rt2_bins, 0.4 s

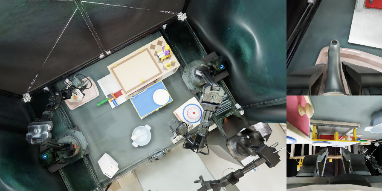R -171 -153 137, 86 18 -47, -20 98 0, 28. L 312 207 43, 22 -68 -70, -96 -26 -4, 23. Camera -109 9 1459, 12 -7 -99, -48 -88 0

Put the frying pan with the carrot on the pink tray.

0 128 128 128 128 128 128 141 128 128 128 128 128 127 216
